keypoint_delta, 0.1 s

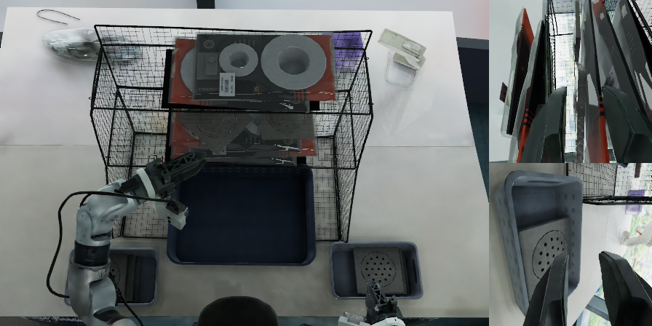R 256 1030 167, -12 56 82, -2 -83 56, 25. L -74 839 364, 87 7 49, -9 100 2, 26. Camera 1147, 1 92 39, 100 -1 0

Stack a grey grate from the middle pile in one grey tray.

R502499493497502498497494502 L500500500499505500500496500
